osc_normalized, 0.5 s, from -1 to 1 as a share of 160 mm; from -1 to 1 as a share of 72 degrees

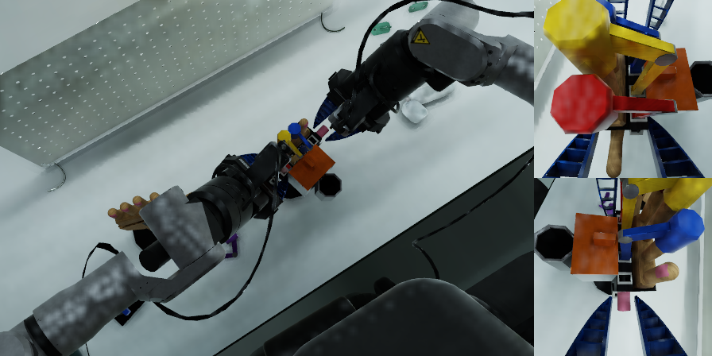R 365 -226 155, 3 59 -81, 95 23 20, 28. L 352 -99 149, 18 -63 -75, -97 -24 -3, 54. Camera 189 9 1055, 17 -10 -98, -53 -85 0

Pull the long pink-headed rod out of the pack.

[0.008, -0.016, -0.002, -0.002, 0.001, -0.002, 1.00, 0.000, 0.000, 0.000, 0.000, 0.000, 0.000, 0.11]
